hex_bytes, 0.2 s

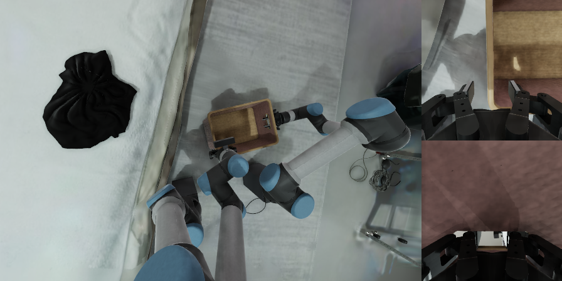R 522 911 31, -96 -16 -23, 23 -2 -97, 32. L 210 830 -114, 0 100 8, 97 -2 23, 50. Camera 1124, 20 98 -8, 98 -20 0

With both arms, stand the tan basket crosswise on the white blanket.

7FD8077FB7FE8077FC9F48077F88688118057EC696
